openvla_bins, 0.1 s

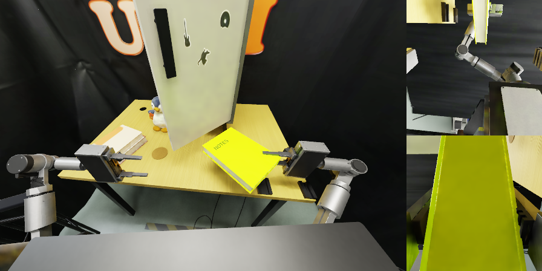R 236 83 508, -99 -9 14, 3 74 67, 39. L -222 112 472, 100 6 5, 8 -76 -65, 92. Base. Head -2 42. Camera 578, -1 -74 -67

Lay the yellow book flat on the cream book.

124 130 126 128 125 126 0 133 128 127 129 132 129 255 128 128 128 128 128
